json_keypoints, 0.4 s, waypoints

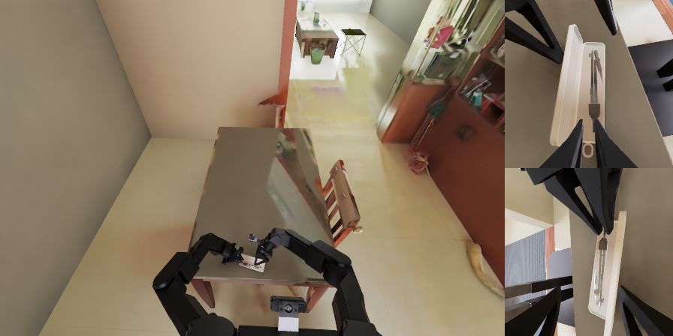R 410 96 58, -42 54 -72, 84 -7 -54, 57. L 415 177 26, -11 -71 -70, -98 17 -2, 12. Camera -79 79 1222, 70 5 -71, 6 -100 -1
{"right": {"points": [460.7, 30.8, 145.0, 377.4, 98.7, 79.2, 441.9, 93.5, 37.3]}, "left": {"points": [427.8, 261.8, 109.7, 399.0, 179.7, 25.5, 430.1, 174.3, 26.1]}}

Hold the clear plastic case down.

{"right": {"points": [460.7, 31.1, 145.1, 376.9, 99.0, 79.5, 442.2, 93.8, 37.1]}, "left": {"points": [424.3, 258.5, 98.4, 392.9, 177.2, 14.3, 425.4, 171.3, 14.4]}}
